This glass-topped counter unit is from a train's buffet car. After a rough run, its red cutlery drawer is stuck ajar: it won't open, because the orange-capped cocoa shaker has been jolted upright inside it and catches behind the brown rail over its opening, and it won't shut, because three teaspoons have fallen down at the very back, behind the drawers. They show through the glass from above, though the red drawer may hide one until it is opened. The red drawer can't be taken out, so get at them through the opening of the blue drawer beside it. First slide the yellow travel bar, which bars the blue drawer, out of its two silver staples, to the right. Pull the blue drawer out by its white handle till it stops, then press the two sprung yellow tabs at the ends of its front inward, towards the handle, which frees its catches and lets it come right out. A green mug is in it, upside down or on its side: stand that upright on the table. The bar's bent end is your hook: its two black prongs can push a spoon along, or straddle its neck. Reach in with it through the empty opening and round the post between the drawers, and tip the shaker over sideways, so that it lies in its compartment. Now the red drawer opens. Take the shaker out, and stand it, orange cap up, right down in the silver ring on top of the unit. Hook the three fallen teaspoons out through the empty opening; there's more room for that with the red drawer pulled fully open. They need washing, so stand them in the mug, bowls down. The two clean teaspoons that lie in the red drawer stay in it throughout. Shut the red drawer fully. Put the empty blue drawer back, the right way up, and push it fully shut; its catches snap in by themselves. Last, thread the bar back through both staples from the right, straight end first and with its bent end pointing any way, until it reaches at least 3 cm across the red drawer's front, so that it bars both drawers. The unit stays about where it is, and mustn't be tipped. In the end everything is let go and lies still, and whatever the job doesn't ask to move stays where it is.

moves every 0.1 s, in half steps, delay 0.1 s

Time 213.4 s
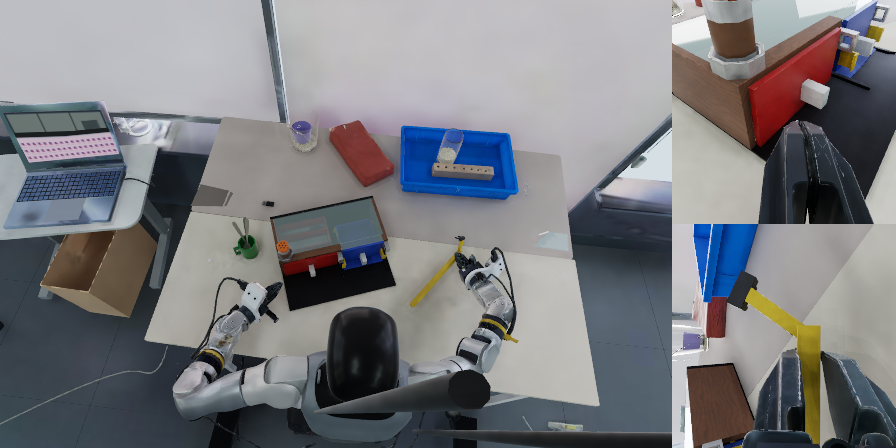C560 R590760374480545587534586463012e581729298 L468749350561526575578500437000e432712277

R522464539531538518490
R522468537533538516490
R526466535533538512490
R524468533533538512490e457524519
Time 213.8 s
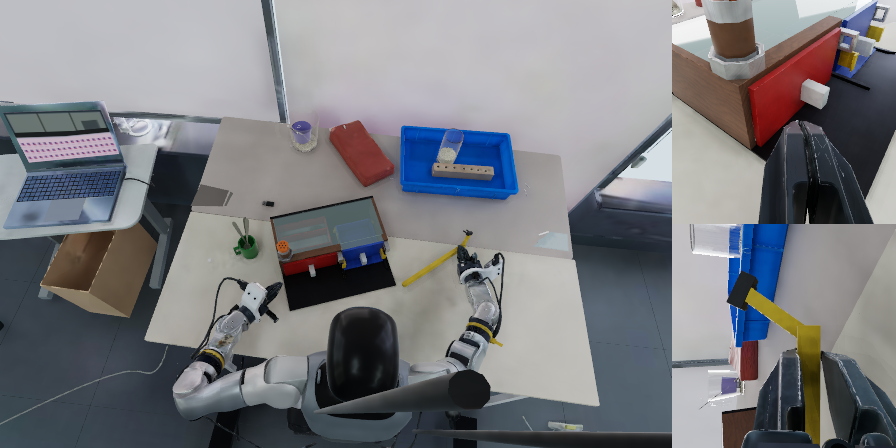C560 R593759380498529596514595472012e574735298 L468749350561526575578500437000e432712277

R526468533535538508490e457518525
R518472535532536506490
R520472535528532502490
R510480529520524501490
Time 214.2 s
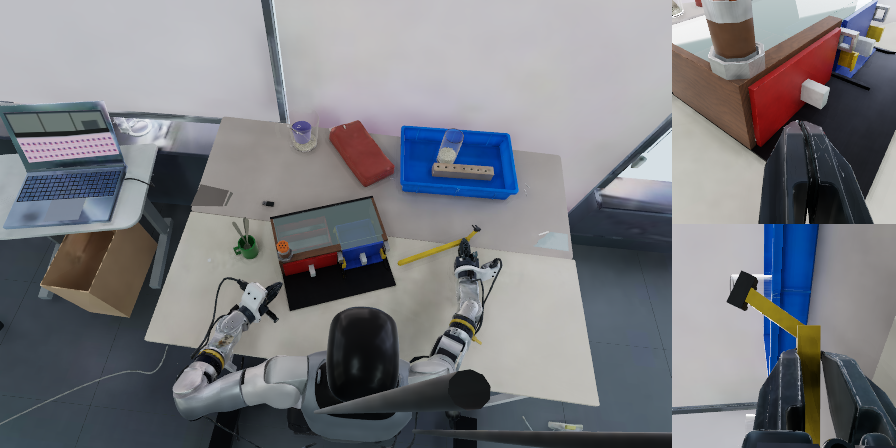C560 R596756384515514598503599485012e569738301 L468749350561526575578500437000e432712277

R503484524512514497490
R495484522508506496490
R487482525506500496490
R484482527506498496490
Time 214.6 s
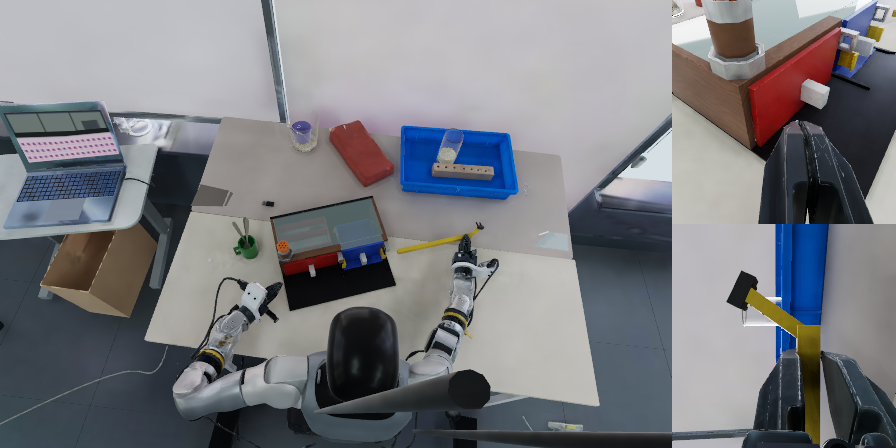C560 R597756387525509596500600491012e566737306 L468749350561526575578500437000e432712277

R484482527506498496490
R485484523504498496490
R491484517504498494490
R493480512504498494490
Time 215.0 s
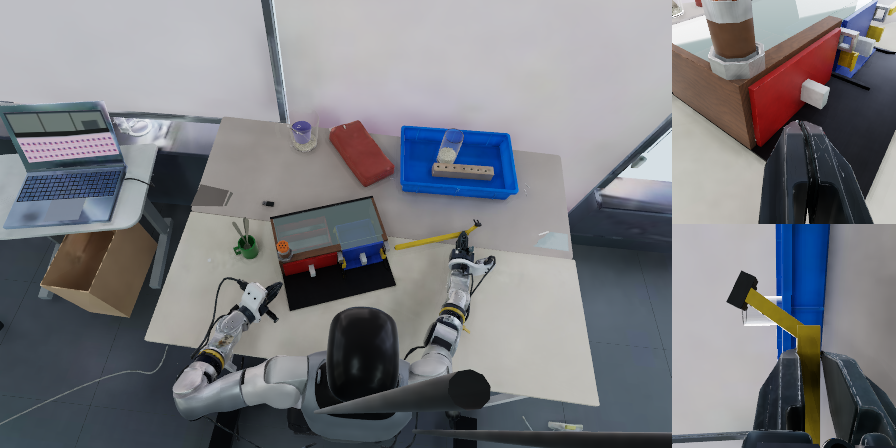C560 R596757389525509596499600491012e566735308 L468749350561526575578500437000e432712277

R493478512504498494490
R493476512506498494490
R491478513506496494490
R493482510504496496490
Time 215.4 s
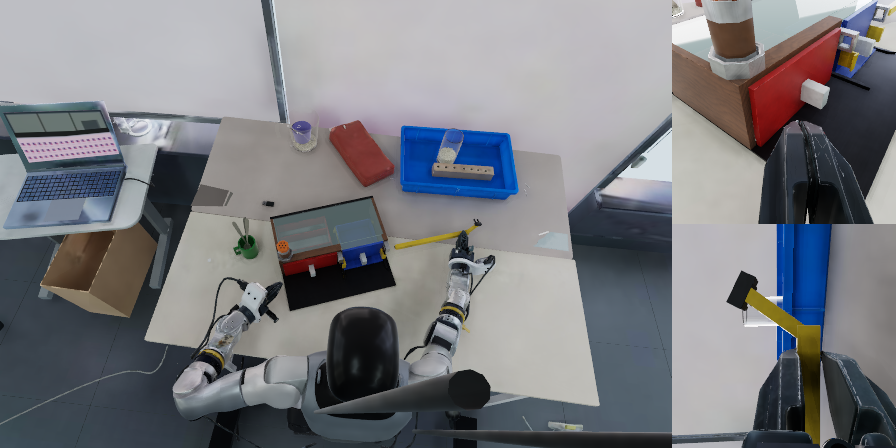C560 R596756389525508596500600492012e566735308 L468749350561526575578500437000e432712277

R494490506
R500494502
R502494502
R502496502
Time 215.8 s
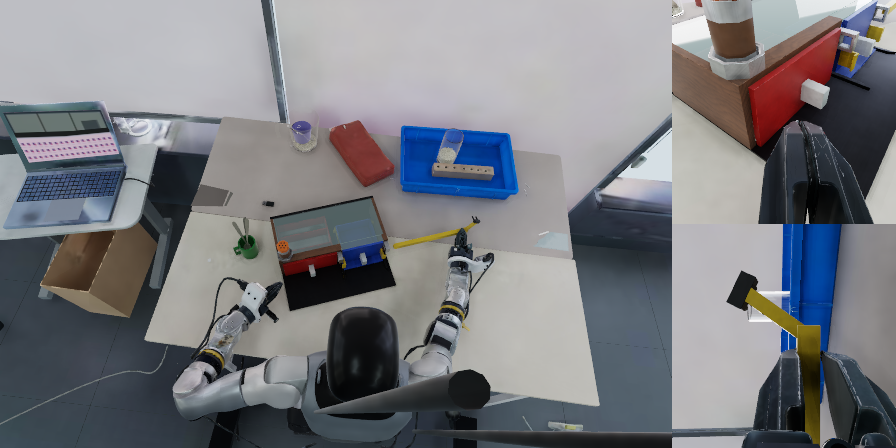C560 R595755390524507597502600493012e565734309 L468749350561526575578500437000e432712277

hold
hold
hold
hold
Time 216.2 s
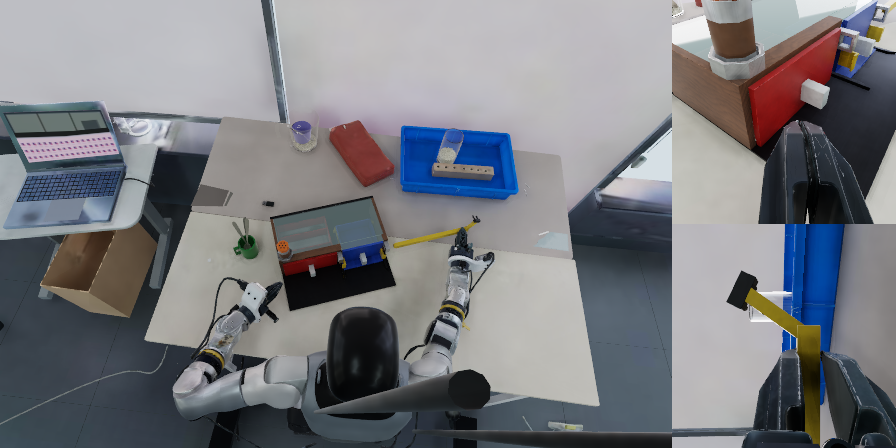C560 R595754390524506597502600493012e565734309 L468749350561526575578500437000e432712277

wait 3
R492500498500500500506
R486500499
R480500497
R478502497
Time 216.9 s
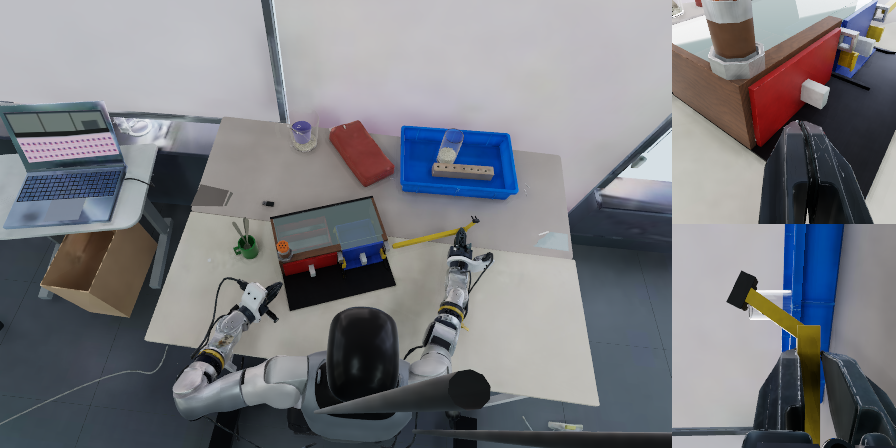C560 R594754390524506597502600493012e565735308 L468749350561526575578500437000e432712277

R476502495
R480498495
R474500494
R472500494
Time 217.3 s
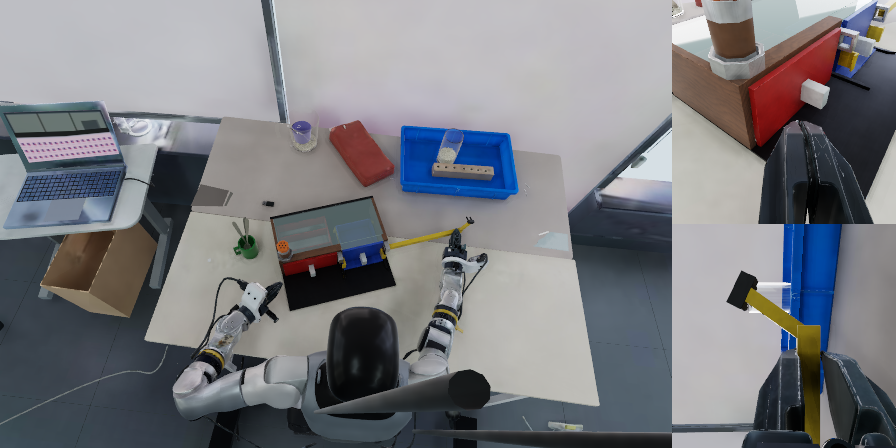C560 R590754389524506597502600493012e562738306 L468749350561526575578500437000e432712277

R459502492
R453502489
R445500487500498500500
R441500485
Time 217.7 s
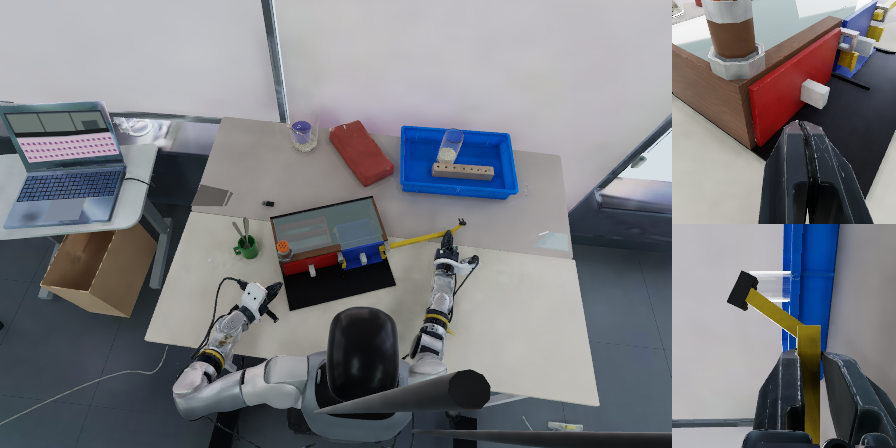C560 R583755388524506597501600493012e557742303 L468749350561526575578500437000e432712277

R439500486
R439500486
R443500485
R445500485
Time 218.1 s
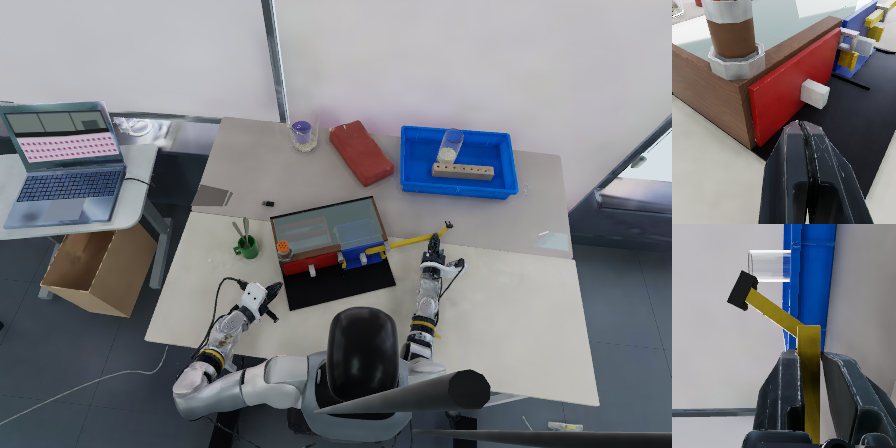C560 R573755386523506597501600494012e550745299 L468749350561526575578500437000e432712277

R463500490
R467500492
R469502492
R473502492e485504489 Le500500500
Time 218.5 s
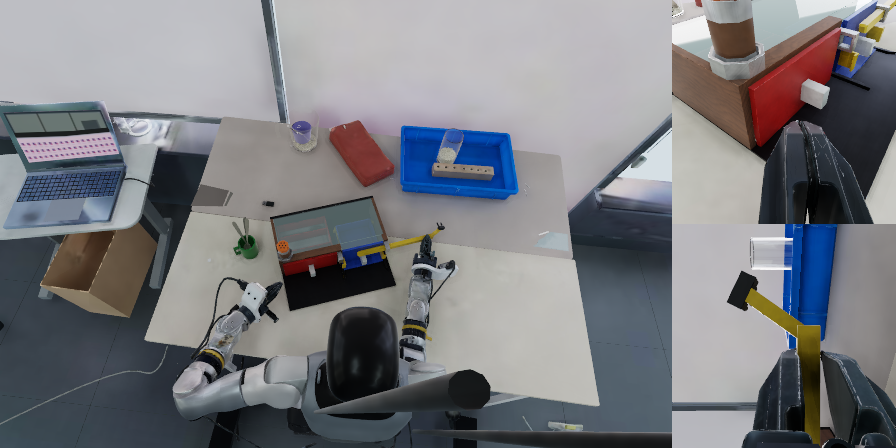C560 R568754384524506597502600494012e547746297 L468749350561526575578500437000e432712277

R476502493
R482504495
R488504497e496502494 Le500500500
R484504495
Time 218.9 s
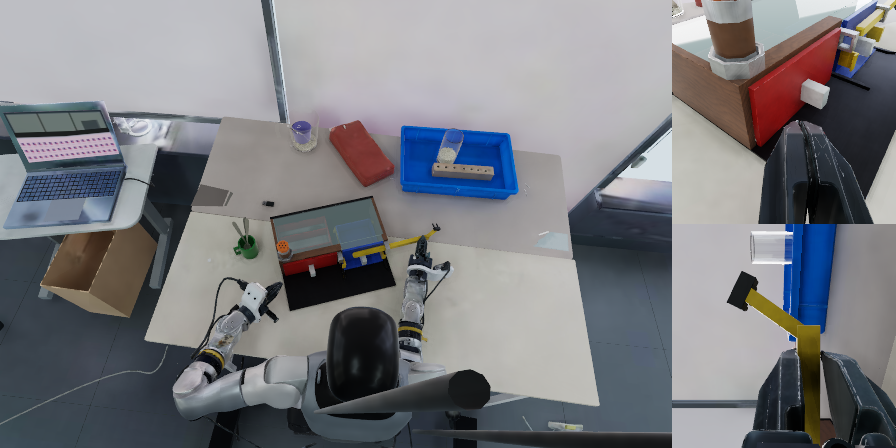C560 R566754384524506597502600494012e545747296 L468749350561526575578500437000e432712277

R482504495e500502492 Le500500500
R480506493
R482506495e500502494 Le500500500
R484506495
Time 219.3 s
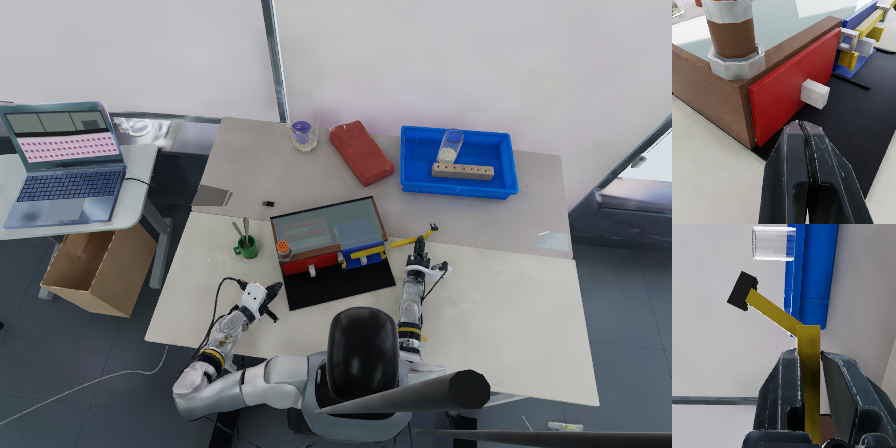C560 R564754383524505597504600494012e546747295 L468749350561526575578500437000e432712277

R484506495e500502494 Le500500500
R484506493
R484506495e500502494 Le500500500
R484506493
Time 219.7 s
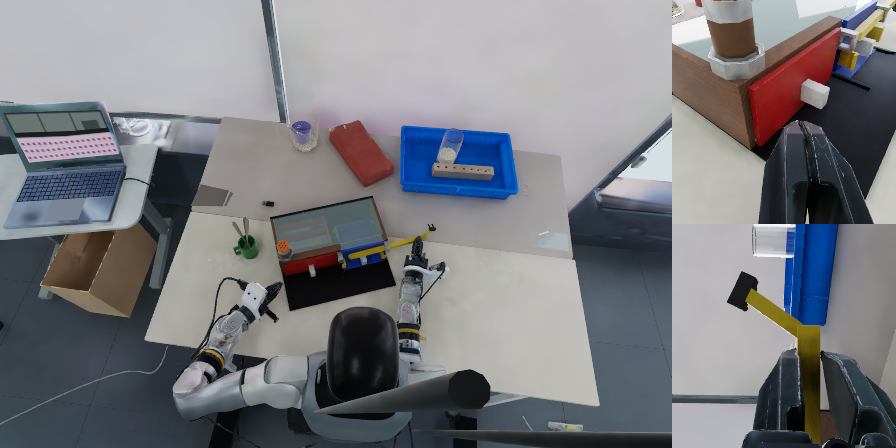C560 R563754383524505597504600494012e546747295 L468749350561526575578500437000e432712277

R484506495
R488506495
R490506497
R492506496
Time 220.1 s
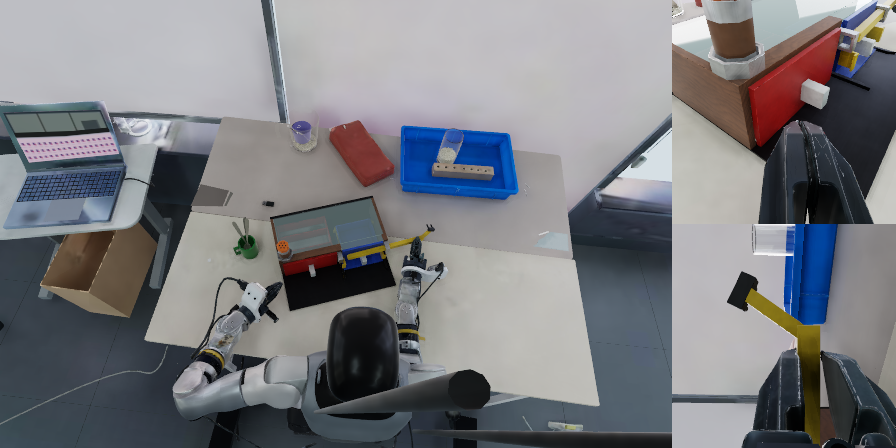C560 R561754383524505597503600494012e546747294 L468749350561526575578500437000e432712277

R492506496
R492506496
R492506496
R496504498
R498504498
hold
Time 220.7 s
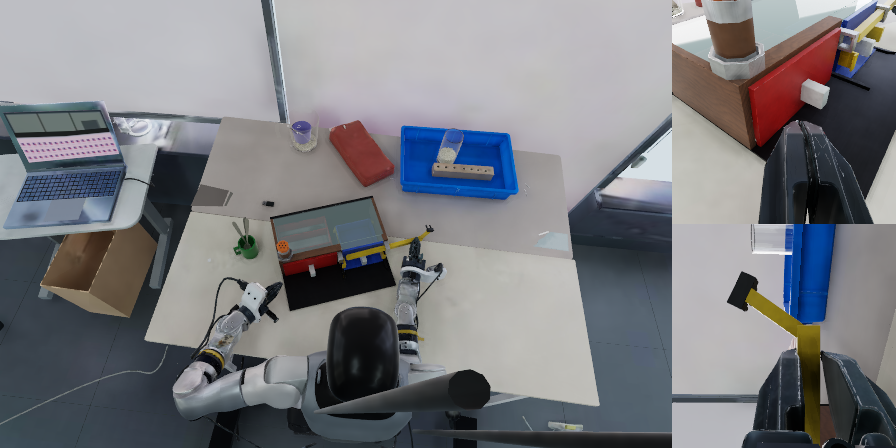C560 R561754382524506597503600494012e545747294 L468749350561526575578500437000e432712277

hold
Re504500498 Le500500500
Re510500499 Le500500500
R492502496498502502500
R496502496e502500498 Le500500500
R494502492498506502500
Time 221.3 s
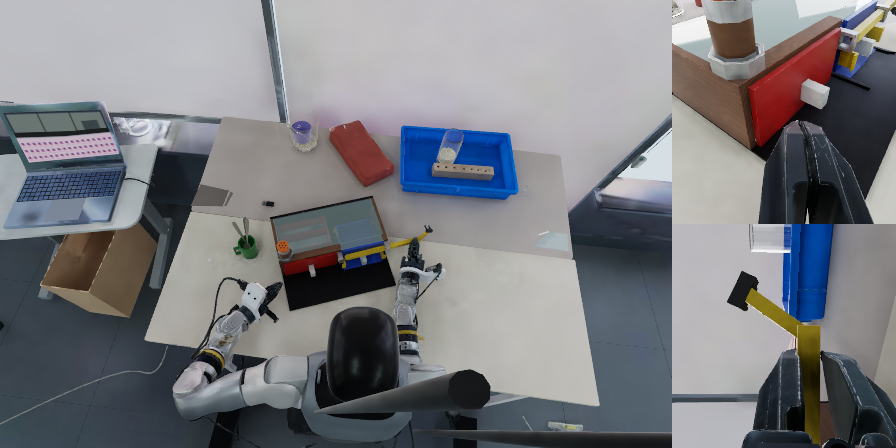C560 R560755382524506597501600493012e546747294 L468749350561526575578500437000e432712277

R492502496e500500498 Le500500500
R492502494
R492500498e504500500 Le500500500
R490500497
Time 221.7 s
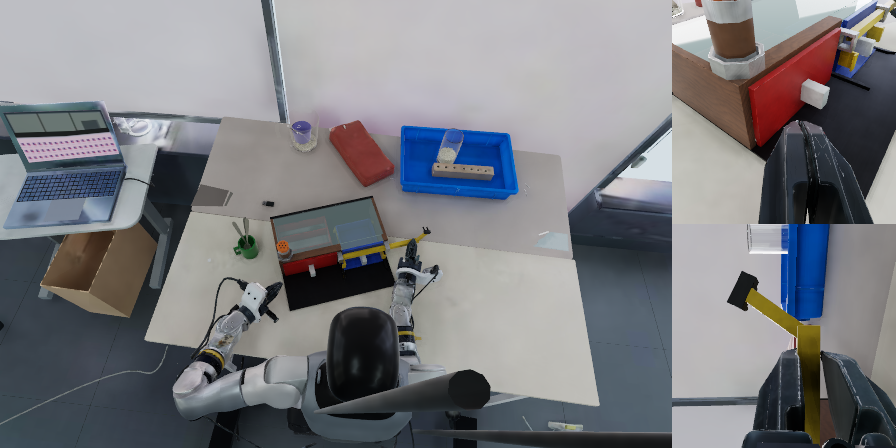C560 R558755381526507596501600493012e545747293 L468749350561526575578500437000e432712277

R490502499e504500498 Le500500500
R488500495
R488502497e502500498 Le500500500
R484502495
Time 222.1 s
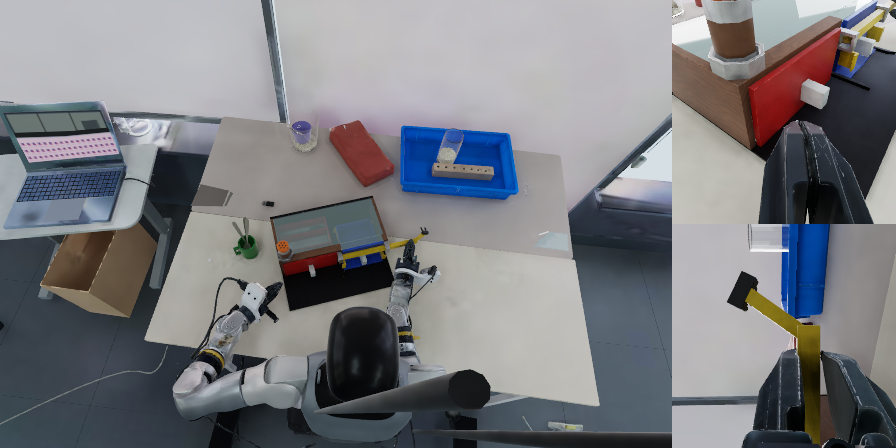C560 R557755381526507596501600493012e545748293 L468749350561526575578500437000e432712277

R484502497e500500498 Le500500500
R482502495
R484502497e500500500 Le500500500
R484502493
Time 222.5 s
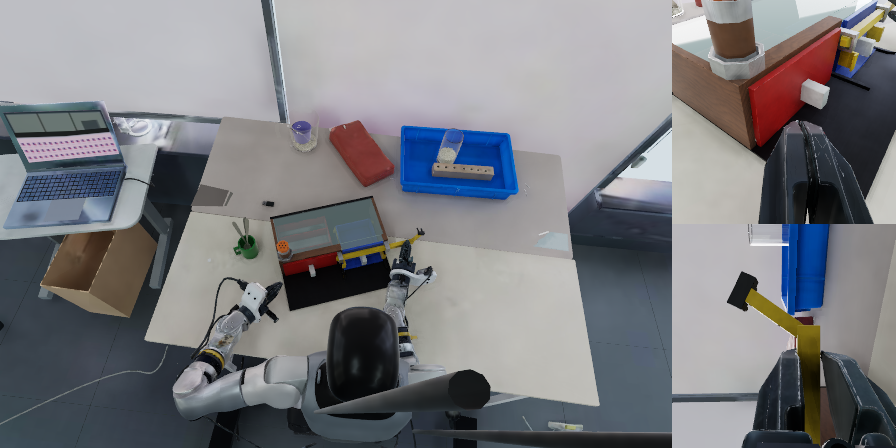C560 R554755380526507596500600493012e545748293 L468749350561526575578500437000e432712277

R482502497
R494502496e502500500 Le500500500
R486502497
R488504497e502500500 Le500500500
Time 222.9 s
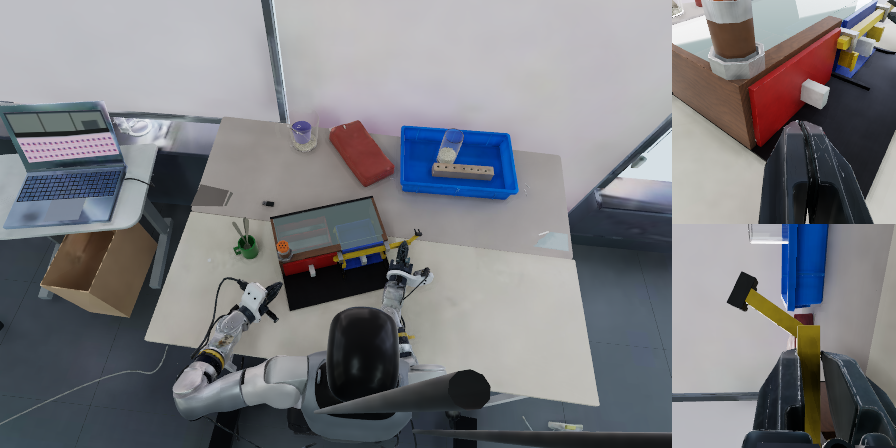C560 R552755380526507596501600493012e544748292 L468749350561526575578500437000e432712277

R488502497
R490504497e502500502 Le500500500
R490502497
R492504498
